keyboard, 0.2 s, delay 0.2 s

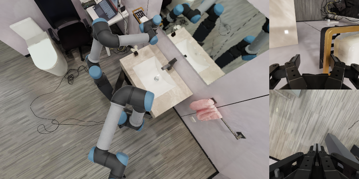R -115 1044 -293, 0 100 0, -81 0 59, 1. L 190 1089 999, -1 91 42, -48 -37 80, 60. Camera 1848, 0 96 30, 100 0 0

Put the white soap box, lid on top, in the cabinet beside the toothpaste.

R> x1 L> a1 f5 w2
